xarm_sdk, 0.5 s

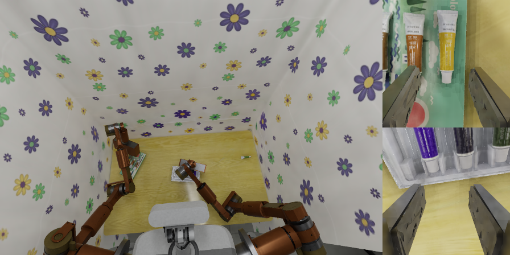R 396 -66 47, 20 -6 -98, 32 95 0, 27. L 494 354 63, -30 14 -94, 45 89 -1, 30. Camera 75 -36 1255, 45 -3 -89, -8 -100 -1
right.set_servo_cartesian([396.1, -65.9, 46.8, 179.8, 12.1, 161.1])
right.set_gripper_position(270)
left.set_servo_cartesian([494.1, 354.5, 62.8, -179.2, -19.1, 152.9])
left.set_gripper_position(304)

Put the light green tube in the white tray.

right.set_servo_cartesian([458.4, -252.7, 39.3, 180.1, 9.2, 124.8])
right.set_gripper_position(275)
left.set_servo_cartesian([494.2, 354.4, 62.7, -179.1, -19.1, 153.0])
left.set_gripper_position(309)
